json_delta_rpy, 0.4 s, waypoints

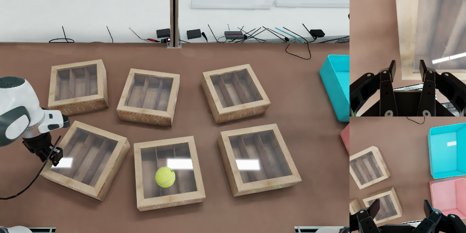R 555 -541 472, -4 1 -100, -19 -98 0, 88. L 279 450 92, -25 8 -96, -34 -94 1, 48. Camera -4 1 881, 51 0 -86, 0 -100 0

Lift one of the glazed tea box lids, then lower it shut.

{"left": {"position": {"x": -0.5, "y": -0.2, "z": 3.5}, "rotation": {"roll": 0.2, "pitch": 0.1, "yaw": -0.1}, "grip": 0.00}}
